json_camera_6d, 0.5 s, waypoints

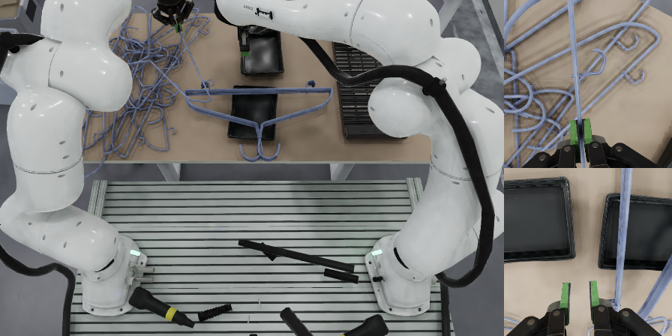R -20 -345 1028, 1 42 91, 1 91 -42, 19. L -238 -452 1141, 1 40 92, 92 -36 15, 4. Camera 945, 0 -42 -91
{"right": {"position": [-0.020, -0.345, 1.028], "rotation": [1.000, -0.017, -0.004, 0.014, 0.910, -0.415], "gripper": 0.019}, "left": {"position": [-0.238, -0.452, 1.141], "rotation": [-0.392, -0.841, 0.372, 0.920, -0.364, 0.148], "gripper": 0.004}}

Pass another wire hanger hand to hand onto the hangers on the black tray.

{"right": {"position": [-0.020, -0.344, 1.027], "rotation": [1.000, -0.016, -0.003, 0.014, 0.909, -0.416], "gripper": 0.020}, "left": {"position": [-0.245, -0.405, 1.110], "rotation": [-0.829, -0.518, 0.210, 0.559, -0.767, 0.316], "gripper": 0.000}}
